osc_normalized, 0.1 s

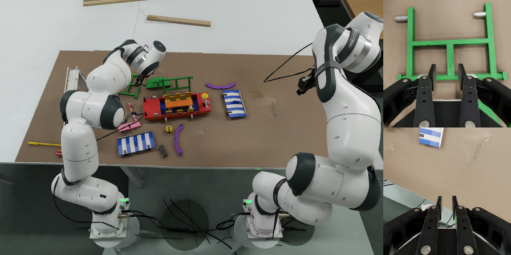R 389 -478 349, -6 20 -98, 37 -90 -21, 19. L 664 297 42, 6 49 -87, 98 -19 -4, 36. Camera -189 -7 1126, 46 -1 -89, 0 -100 2

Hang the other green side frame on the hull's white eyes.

[0.000, 0.000, 0.000, 0.000, 0.000, 0.000, 0.57, 0.000, -0.003, -0.002, 0.000, 0.000, 0.000, 0.19]
